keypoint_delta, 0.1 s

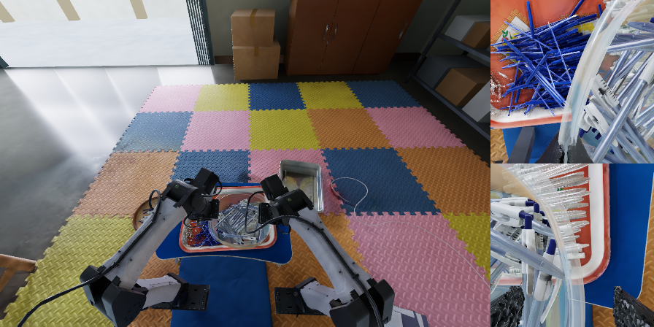R 78 671 289, -13 96 26, 99 14 -4, 62. L -144 660 296, 10 97 20, 99 -10 -3, 3. Camera 862, -2 77 64, 100 2 0

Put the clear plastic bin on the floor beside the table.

R500500500541507498461495501 L500500500496500500504500500
